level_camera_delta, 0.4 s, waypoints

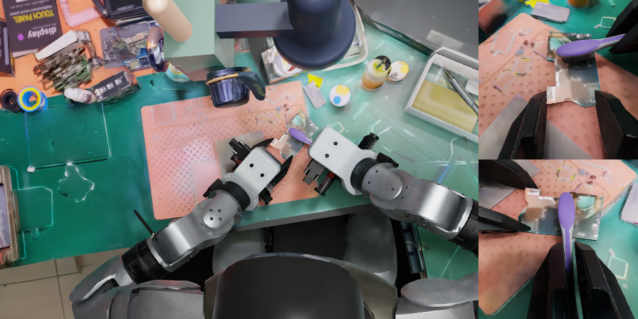R 14 841 44, -59 70 40, 57 0 82, 7. L -44 853 39, 54 59 61, 74 3 -68, 35. Camera 865, -13 99 3, 99 13 0

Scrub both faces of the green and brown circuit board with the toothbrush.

R493501490498499501493 L502500498499500500465
